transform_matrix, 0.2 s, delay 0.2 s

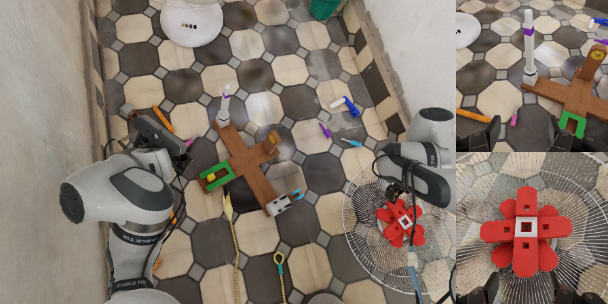R 309 -530 122, -47 -16 -87, -33 95 1, 62. L 563 133 271, 45 -51 -73, -75 -66 0, 60. Camera 308 115 1003, 27 -14 -95, -21 -97 8
right matrix: -0.818 -0.326 -0.475 0.309 -0.285 0.945 -0.159 -0.530 0.501 0.005 -0.866 0.122; gripper: 0.062
left matrix: 0.482 -0.754 0.446 0.563 -0.553 -0.657 -0.513 0.133 0.680 0.001 -0.734 0.271; gripper: 0.060

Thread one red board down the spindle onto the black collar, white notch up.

right matrix: -0.818 -0.328 -0.472 0.300 -0.284 0.945 -0.164 -0.534 0.500 0.000 -0.866 0.104
